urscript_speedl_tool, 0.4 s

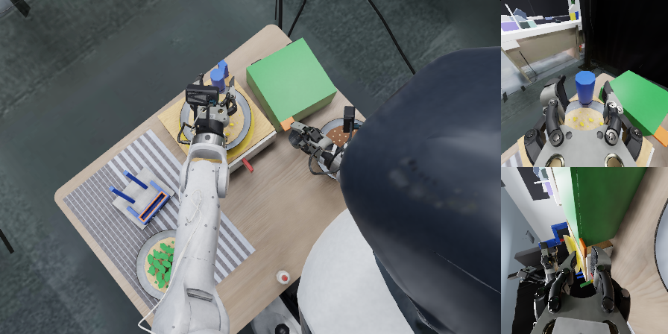R 114 1039 314, -66 36 66, 19 93 -32, 25. L -78 933 402, 8 10 99, 100 0 -8, 62. Camera 1134, 0 98 20, 100 0 0

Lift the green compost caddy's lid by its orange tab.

speedl(in_tool([-0.006, -0.099, 0.003, -0.27, 0.01, 0.07]), a=5) # right
rq_move(200) # right
speedl(in_tool([0.014, 0.000, -0.109, 0.00, 0.00, 0.00]), a=5) # left
rq_move(120) # left
